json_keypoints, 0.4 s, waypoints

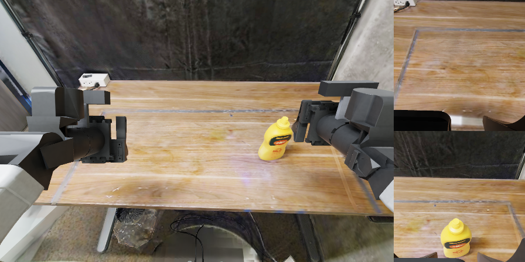R 411 -252 253, 92 0 -39, 1 -100 1, 58. L 338 251 233, 74 2 -68, 1 -100 -1, 74. Camera 39 23 635, 69 2 -73, 2 -100 -1
{"right": {"points": [300.8, -252.1, 299.4, 411.0, -212.7, 252.3, 411.6, -290.5, 253.1]}, "left": {"points": [250.0, 249.5, 313.9, 339.0, 204.6, 232.4, 337.6, 298.2, 233.0]}}

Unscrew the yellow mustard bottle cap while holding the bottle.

{"right": {"points": [327.4, -251.9, 260.0, 438.1, -209.8, 216.5, 440.4, -288.2, 216.9]}}
